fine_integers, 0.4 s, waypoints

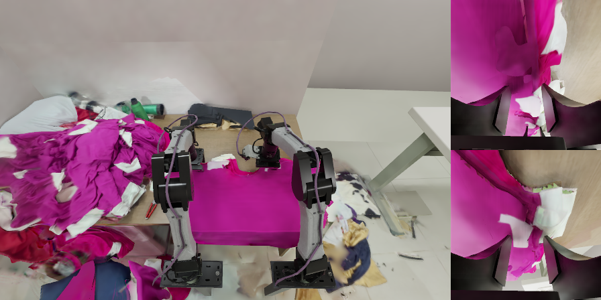R 430 -139 58, 13 -2 -99, 99 -3 13, 50. L 411 188 61, 12 -1 -99, 99 -4 13, 46. Camera -108 70 822, 63 1 -78, 1 -100 -1
43029,-13885,5793,21806,21078,1231,4963,41144,18760,6135,21931,21082,1226,4621

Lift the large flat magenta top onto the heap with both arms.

42651,-13903,5301,22013,21186,1109,4834,41240,18992,5713,21999,21147,1107,4628
